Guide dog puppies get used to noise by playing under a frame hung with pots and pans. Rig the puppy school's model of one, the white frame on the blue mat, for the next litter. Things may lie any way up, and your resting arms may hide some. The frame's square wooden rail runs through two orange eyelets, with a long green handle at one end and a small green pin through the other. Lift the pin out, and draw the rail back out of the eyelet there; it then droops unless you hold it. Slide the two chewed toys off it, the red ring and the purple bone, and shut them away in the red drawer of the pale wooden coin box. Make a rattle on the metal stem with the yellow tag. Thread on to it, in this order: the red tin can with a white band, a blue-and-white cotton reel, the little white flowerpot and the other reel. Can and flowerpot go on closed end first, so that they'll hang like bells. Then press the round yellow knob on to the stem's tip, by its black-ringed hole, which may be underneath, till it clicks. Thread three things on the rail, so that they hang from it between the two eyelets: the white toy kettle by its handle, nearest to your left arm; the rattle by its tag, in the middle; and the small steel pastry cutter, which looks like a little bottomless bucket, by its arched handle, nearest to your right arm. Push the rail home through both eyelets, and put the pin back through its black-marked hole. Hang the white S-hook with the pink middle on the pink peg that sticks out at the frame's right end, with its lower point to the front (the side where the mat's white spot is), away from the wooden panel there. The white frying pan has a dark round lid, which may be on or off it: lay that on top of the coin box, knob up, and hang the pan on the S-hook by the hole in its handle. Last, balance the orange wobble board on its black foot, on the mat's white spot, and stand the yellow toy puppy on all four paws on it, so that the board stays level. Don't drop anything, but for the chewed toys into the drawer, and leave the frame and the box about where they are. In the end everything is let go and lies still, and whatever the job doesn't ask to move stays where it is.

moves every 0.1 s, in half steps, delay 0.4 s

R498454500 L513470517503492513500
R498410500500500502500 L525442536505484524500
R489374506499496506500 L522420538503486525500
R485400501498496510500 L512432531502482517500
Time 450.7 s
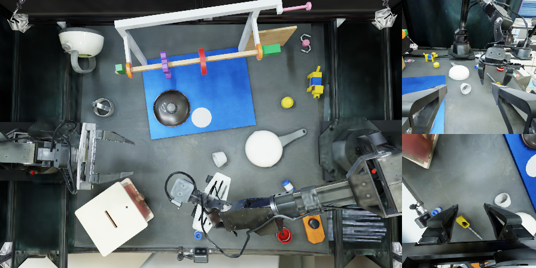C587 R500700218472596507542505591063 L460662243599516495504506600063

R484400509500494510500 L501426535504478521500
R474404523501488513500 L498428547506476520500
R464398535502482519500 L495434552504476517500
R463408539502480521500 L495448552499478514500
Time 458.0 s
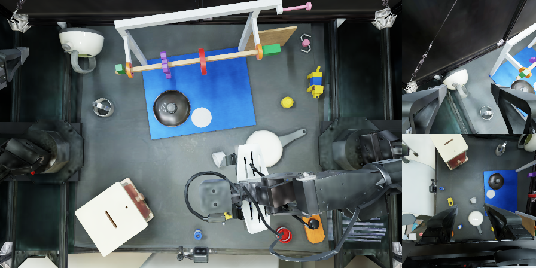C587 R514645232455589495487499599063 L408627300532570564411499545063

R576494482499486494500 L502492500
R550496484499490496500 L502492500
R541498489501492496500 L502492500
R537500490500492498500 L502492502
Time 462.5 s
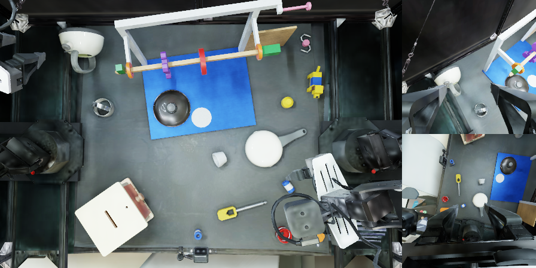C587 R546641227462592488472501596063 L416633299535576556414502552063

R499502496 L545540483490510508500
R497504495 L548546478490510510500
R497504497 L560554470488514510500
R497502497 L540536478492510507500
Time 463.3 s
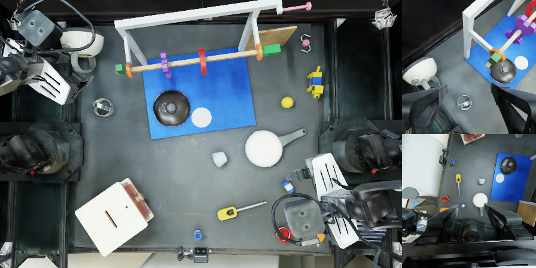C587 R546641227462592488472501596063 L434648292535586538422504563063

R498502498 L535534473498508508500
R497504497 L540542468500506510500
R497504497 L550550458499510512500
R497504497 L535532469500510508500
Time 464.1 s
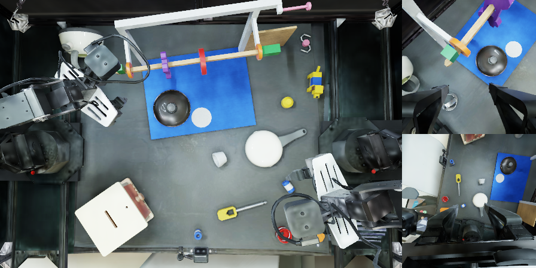C587 R546641227462592488472501596063 L449662282528591531429498570058

R497504497 L530528468505508503500
R497504497 L537532463507508504500
R498502498 L545540453509512504500
R498502498 L532526464507510504500
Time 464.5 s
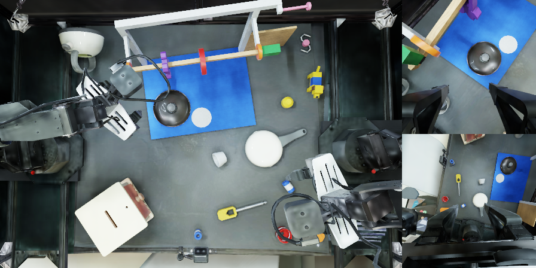C587 R546641227462592488472501596063 L456669276526591532432494573058

R498502498 L534522465508510500500
R497504497 L541524462509508498500
R497504497 L552526448509512496500
R498502498 L537514461507510495500
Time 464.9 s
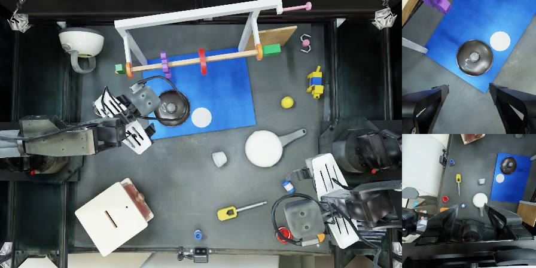C587 R546641227462592488472501596063 L463676269525591534436489576058

R498504498 L539510461508508493500
R497504497 L546512457508508492500
R497504497 L553520444510512492500
R498502498 L540510456506510491500
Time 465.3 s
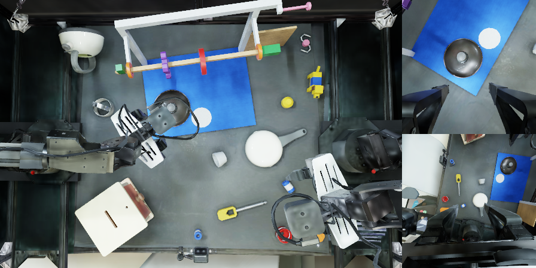C587 R546641227462592488472501596063 L469682262526590536440485579058

R497502497 L540506458506510489500
R497502497 L545510453506510489500
R497504497 L552514440507514487500
R498502498 L539504453506510489500
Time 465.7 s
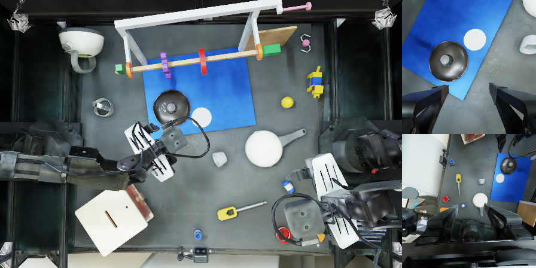C587 R546641227462592488472501596063 L476687255529588538444483581058

R498502498 L539502453505510487500
R497502497 L544506446505510485500
R497504497 L551510435503514484500
R498502498 L537500451503512488500
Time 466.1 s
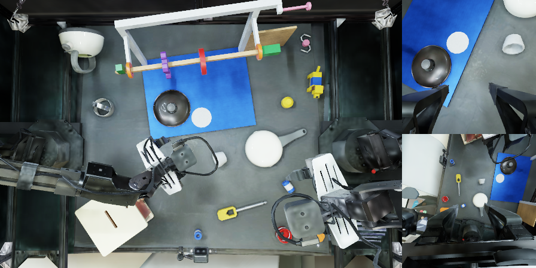C587 R546641227462592488472501596063 L482692247535585540448482584058

L537498451501510486500
R497502497 L544500446501510484500
R497502497 L550504429502514482500
L536496447501510486500
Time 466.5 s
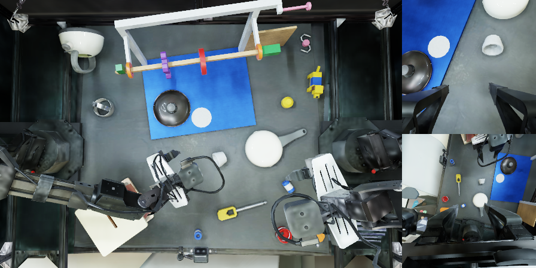C587 R546642227462592488472501596063 L489697238541582539453483586058

L538494447500512484500
L543496442498512483500
L549500427496514481500
L535490442497510485500
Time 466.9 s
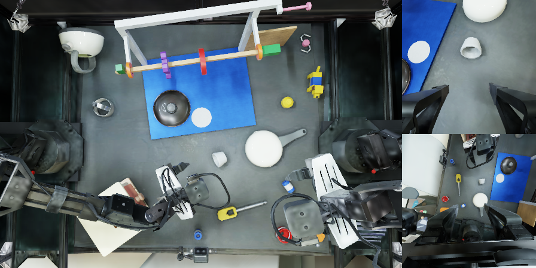C587 R546642227462592488472501596063 L495701229548579537457485589058

L537488445498510483500
L544488438496512481500
L548488431494514480500
L537484443495512485500
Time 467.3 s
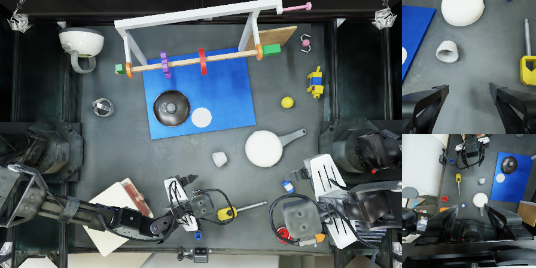C587 R546642226463592488471501596063 L501704220556576533461488591058

L531482452495508485500
L530478455495508485500
L530476457495508485500
L527476461495506487500
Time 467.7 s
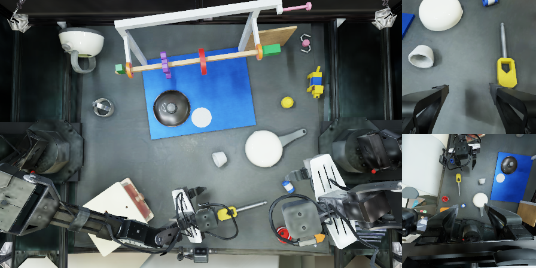C587 R545642226462592488471501596063 L507707211563573528467493594058

L522474466494506489500
L518472473496504489500
L518470475496504489500
L518472475496504491500
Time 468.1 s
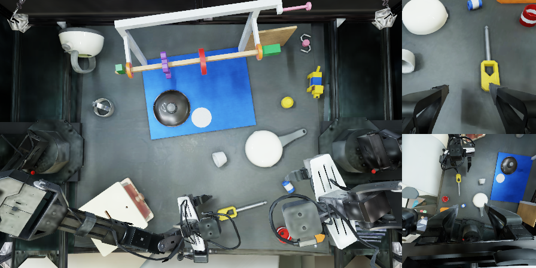C587 R545642226462592488471501596063 L511708205567570525469496595058

L516472473496504491500
L517472477496504489500
L513470480498504491500
L510468484497502493500
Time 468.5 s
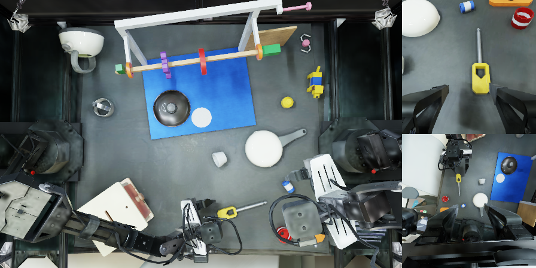C587 R545642226462592488471501596063 L513709202569569522471498596058

L507466487497500493500
L506468489497500493500
L505470489499502494500
L506468489497502493500
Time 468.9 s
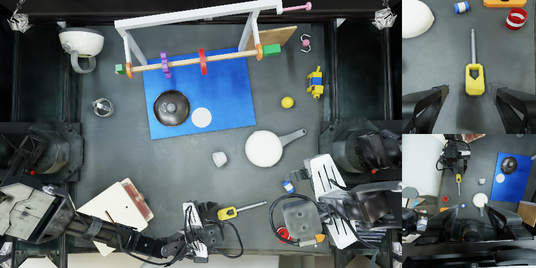C587 R545642226462592488471501596063 L515709201570568521473499596058

L506468491497502493500
L506470491497500493500
L506468491497500493500
L506470491499502494500
L506470493499500494500
L506468491497500493500
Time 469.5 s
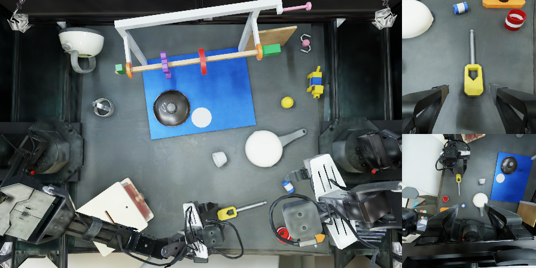C587 R545642226462592488471501596063 L515709200571568521473499596058

L506468489497500493500
L506468489497500493500
L506468491497502493500
L506468491497502493500
L506468491499500494500
L504470493499500494500
L504468491497500493500
L504470491497502493500
L504468491497500493500
L504470491497500493500
